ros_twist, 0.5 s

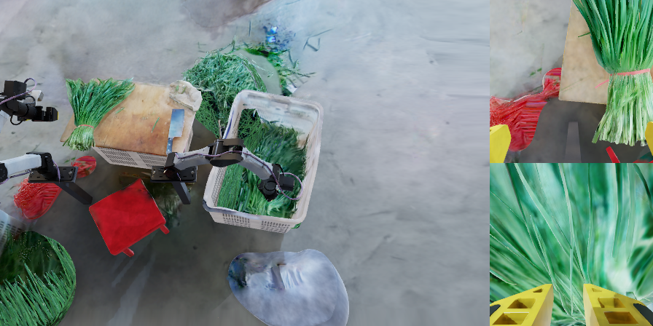R -67 -717 262, 0 3 -100, -82 -57 -2, 21. L 192 270 564, 41 -1 -91, -1 -100 0, 94. Camera -612 -613 1703, 45 0 -89, 0 -100 0

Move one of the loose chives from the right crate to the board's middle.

right_twist: {linear: {x: 0.001, y: -0.003, z: -0.034}, angular: {x: 0.00, y: 0.00, z: 0.00}}
right_gripper: {position: 0.022}
left_twist: {linear: {x: 0.000, y: 0.000, z: 0.000}, angular: {x: 0.00, y: 0.00, z: 0.00}}
left_gripper: {position: 0.094}
